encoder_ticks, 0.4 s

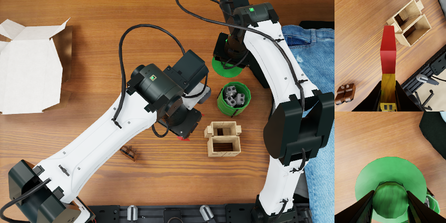R joints 13 121 110 -71 5 31, 435 -169 137, 17 -6 -98, -33 -94 0, 38. L joints -45 97 93 -74 15 -8, 218 -24 205, -3 -31 -95, -61 -75 27, 14. Camera 29 35 866, 32 -3 -95, -1 -100 2
2199,3424,3301,1241,2103,2405,38,1536,3156,3106,1201,2213,1952,14

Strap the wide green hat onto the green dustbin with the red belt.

2231,3288,3122,1219,2193,3031,32,1714,3053,2721,1779,2502,2283,7
